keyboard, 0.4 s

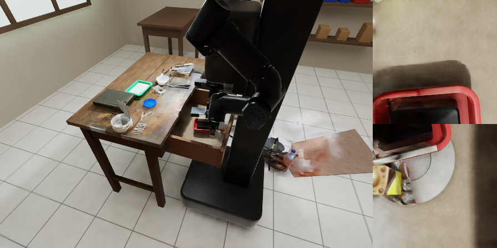R 161 744 976, -4 100 -3, 34 4 94, 59. L 145 780 780, 0 98 17, 21 -17 96, 39. Camera 687, -1 68 74, 100 1 0

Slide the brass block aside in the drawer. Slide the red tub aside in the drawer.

R> a1 f17 s9 i2 l1 z6 L> a18 f10 w36 k2 q4 j2 x9
